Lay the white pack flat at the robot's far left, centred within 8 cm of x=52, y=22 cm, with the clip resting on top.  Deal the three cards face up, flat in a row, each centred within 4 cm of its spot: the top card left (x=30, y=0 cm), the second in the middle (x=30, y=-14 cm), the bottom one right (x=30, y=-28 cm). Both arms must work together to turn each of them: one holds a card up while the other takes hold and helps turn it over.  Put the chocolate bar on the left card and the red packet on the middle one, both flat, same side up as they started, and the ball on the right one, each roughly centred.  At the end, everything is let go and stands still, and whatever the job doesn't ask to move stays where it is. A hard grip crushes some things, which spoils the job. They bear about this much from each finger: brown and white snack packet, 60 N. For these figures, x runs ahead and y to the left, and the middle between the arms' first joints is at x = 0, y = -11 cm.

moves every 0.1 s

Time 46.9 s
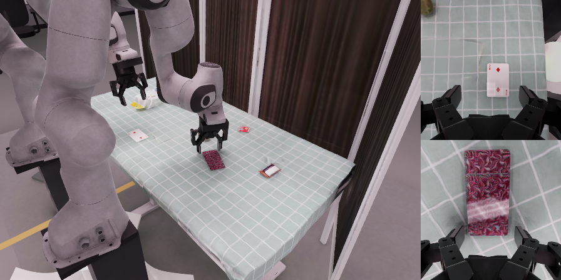C534 R501670475499600501404500473068e458518419 L428638512522594474424500435077e344506468

R501503501
hold
hold
hold
hold
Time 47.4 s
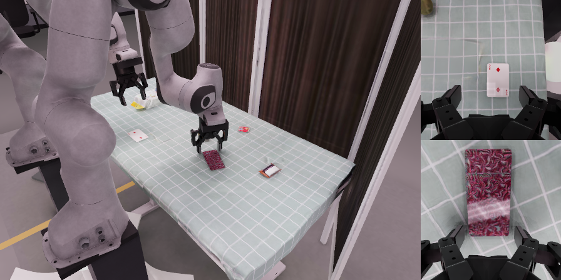C534 R501671475500600501404500472068e458518420 L428638512522594474424500435077e344506468

R500493500
R500486500
R501487495500500501460
R500495491500500501460
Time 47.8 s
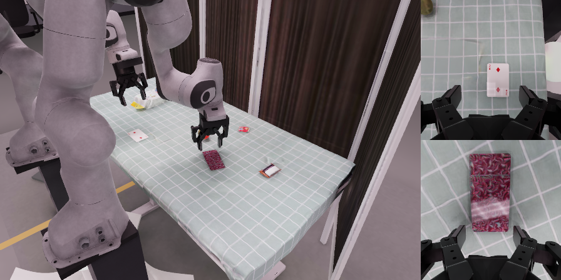C534 R502667474500600501404500473060e456516417 L428638512522594474424500435077e344506468

R502502489500500501460
R502502491500500500460
R502501492500500500460
R502501491500499500462
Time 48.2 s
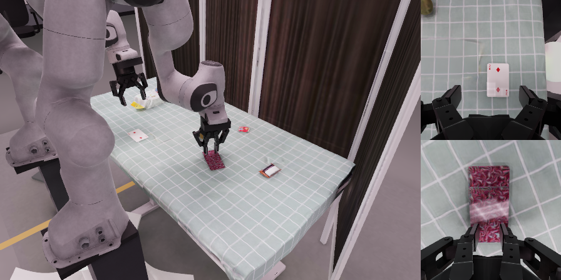C534 R503668470500600501404500473025e457516417 L428638512522594474424500435077e344506468

R502502493500499500471
R501503496500500500480
R500505499500500500489
R500505499
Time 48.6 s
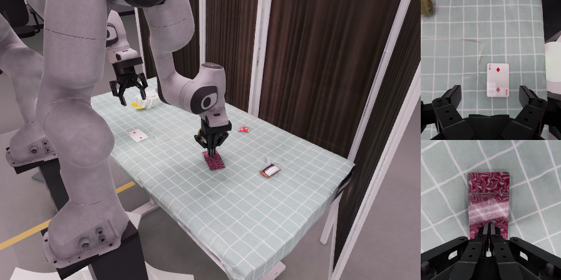C534 R503669469500600501404500472001e458516416 L428638512522594474424500435077e344506468

R500503500
hold
R499500503
R499500505
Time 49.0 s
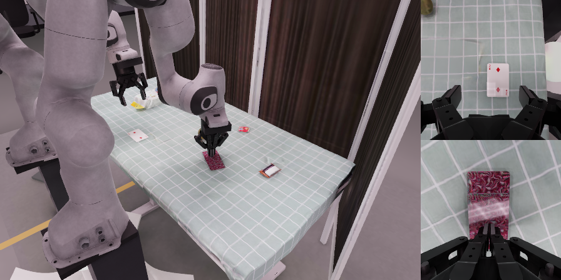C534 R503669469500600501404500472001e458517417 L428638512522594474424500435077e344506468

R498500506
R498501506
R499500504
R500499502
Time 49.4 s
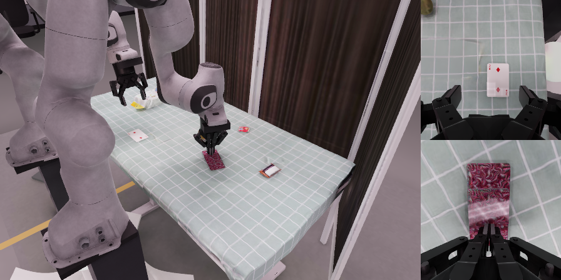C534 R502669471500600501404500472001e458517418 L428638512522594474424500435077e344506468

R500496501
R499493502
R498494505500500500540
R497498507500500500540
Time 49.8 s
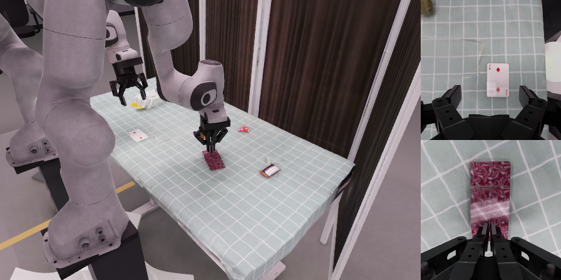C534 R502667473500600501404500472008e457516417 L428638512522594474424500435077e344506468

R497502507500500500540
R498503506500500500540
R499504506500500500540
R499504505500500500539
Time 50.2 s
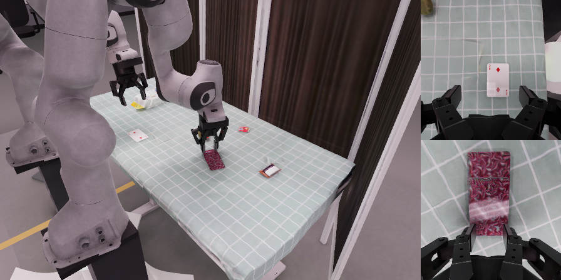C534 R501668475500600501404500472042e457517419 L428638512522594474424500435077e344506468

R499506503500500500530
R500506501500500500522
R500506500500500500513
R501504501500500500505
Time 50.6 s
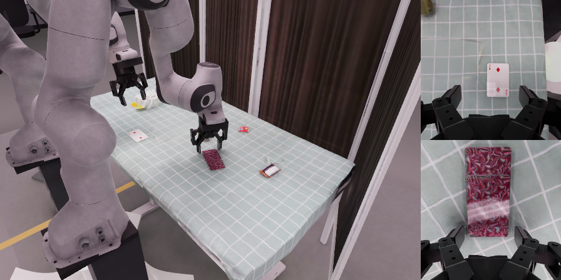C534 R501670476500600501404500472068e458518420 L428638512522594474424500435077e344506468

R501502501
hold
hold
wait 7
R500501500500500500479
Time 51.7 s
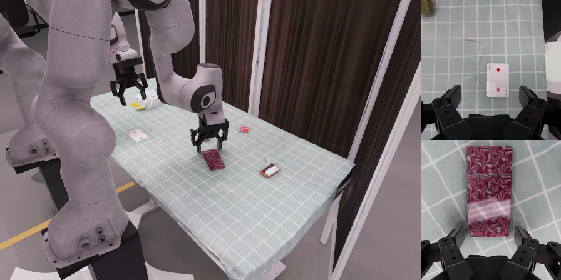C534 R501671476500600501404500472066e459519420 L428638512522594474424500435077e344506468

R500501500500500500479
R500500500500500500482
R500500500500500500491
R499499499500500501495
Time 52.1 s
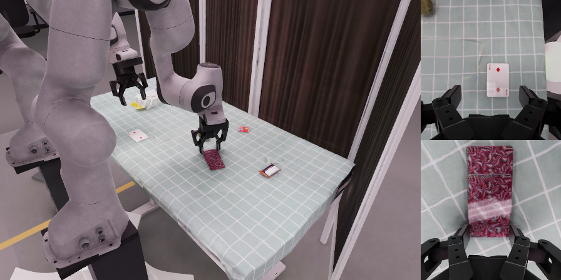C534 R501671476500600501404501472053e459519420 L428638512522594474424500435077e344506468

R500499499500500500495
R500498499500500500495
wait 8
R499490500502500501490 L506499499496500496500
R499479501504499502490 L512496498491500492500
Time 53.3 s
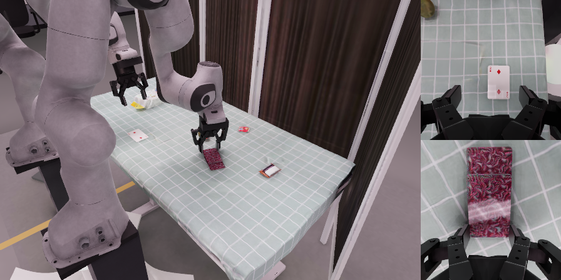C534 R501668476500600503404500472053e458517418 L429637511525592471424501435077e344505470

R497470501510497506490 L515495498488500490500
R495470502514496509490 L515495499489500491500
R491472504517496510490 L516495497490500491500
R488472507517496510490 L516495497490501491500
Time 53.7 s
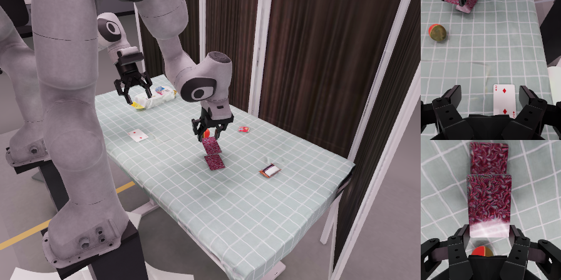C534 R499656477488597522406496467053e453511408 L436635510537583457424501435077e348504477

R482473511517496509490 L515495498489501491500
R482475511517496509490 L514495499489500491500
R480478511517496509490 L515495499489500490500
R479479512517496509490 L515494498489500491500
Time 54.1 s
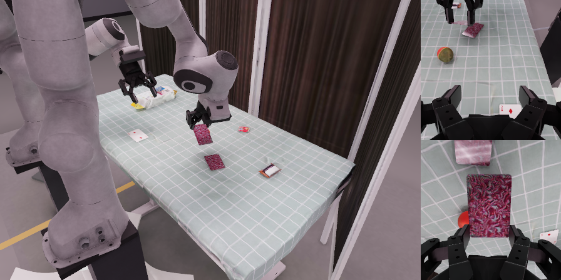C534 R491645482473586543409492460053e446508403 L442633508547569445424500435077e353504485

R478481512517497509490 L514494499489500491500
R477482513516497508490 L514493500490500491500
R478482513516496508490 L513493499490500491500
R479481512516496508490 L513493498490500491500
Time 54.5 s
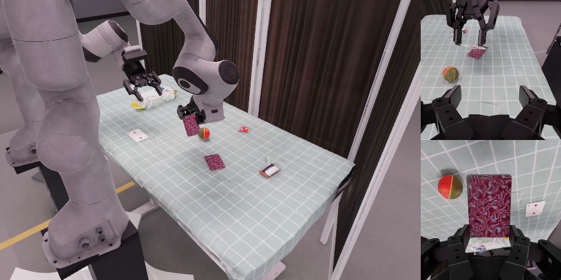C534 R481637488460569560412491453052e443507402 L447630507555553436424500435077e359505492

R479482512517497509490 L513493499489500491500
R479482511517497509490 L512493499489500491500
R479481511516496508490 L512492499490500491500
R481480511516496508490 L512490498490500491500
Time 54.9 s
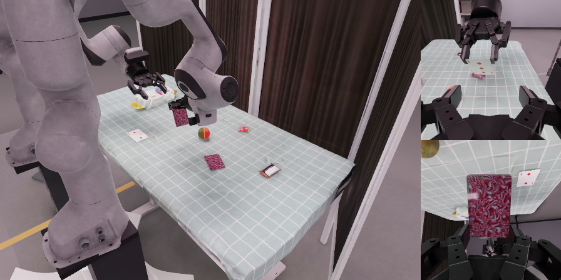C534 R471629493449547572417492445052e444507401 L453626506561535429424500435077e365507500

R484477510516497509490 L511489498490500491500
R486476509517497509490 L510490499490500491500
R490473507517497508490 L508490499489500491500
R492473506516497508490 L508489498490501491500
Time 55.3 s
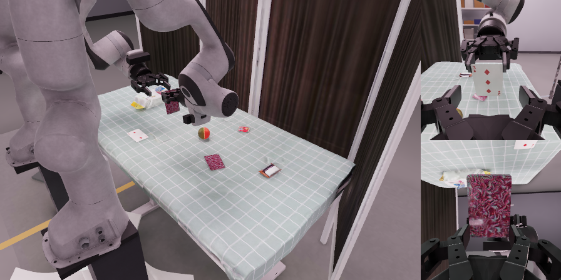C534 R465618496440522577420496440052e447508401 L457622504564515425424500435077e369510507

R497484503509498505490 L505494500494500495500
R499487502507498504490 L503494500495500496500
R499484502508498504490 L502492498494500495500
R500482501509498505490 L502493499494500495500
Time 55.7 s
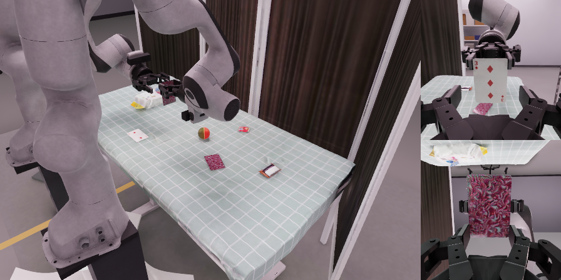C534 R464610497437508577423498437052e450509401 L458618503565504424424500435077e372512510

R502489500507499504490 L502497500496500497500
R500485501506499503490 L503491498
R501480501505499502490 L504487497
R502485501 L502491498
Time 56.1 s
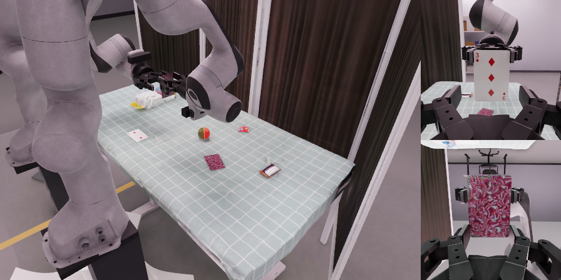C534 R463604497435499576424500435052e451509400 L460615503565501424424501435077e372512510

R501496500 L500498499
R501502500 L499503500
R501502501
R502500501
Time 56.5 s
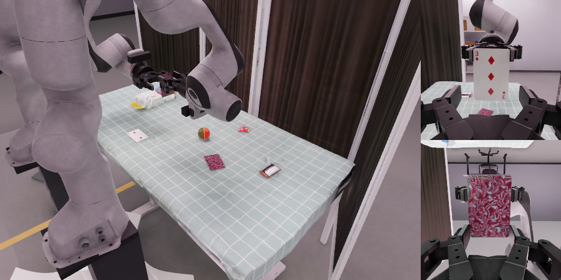C534 R463603497435499576424500435052e450509400 L459615502565501424424500435077e371512510

hold
hold
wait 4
L504503496
L508506493500500499500
